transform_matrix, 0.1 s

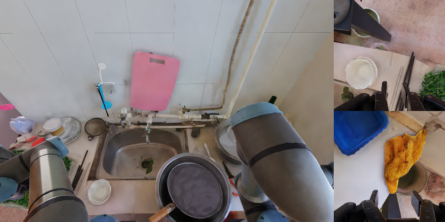R 150 -532 117, 0 0 -100, -85 -52 0, 57. L 179 560 222, 2 -19 -98, -15 97 -19, 27. Camera -108 74 982, 70 -1 -72, -1 -100 0
right matrix: 0.519 -0.855 0.001 0.150 -0.855 -0.519 0.003 -0.532 -0.002 -0.003 -1.000 0.117; gripper: 0.057
left matrix: -0.989 -0.150 0.020 0.179 -0.151 0.970 -0.190 0.560 0.010 -0.191 -0.981 0.222; gripper: 0.027

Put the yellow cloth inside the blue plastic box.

right matrix: 0.519 -0.855 0.001 0.150 -0.855 -0.519 0.004 -0.532 -0.003 -0.003 -1.000 0.117; gripper: 0.056
left matrix: -0.987 -0.157 0.024 0.175 -0.159 0.969 -0.191 0.569 0.007 -0.192 -0.981 0.233; gripper: 0.026
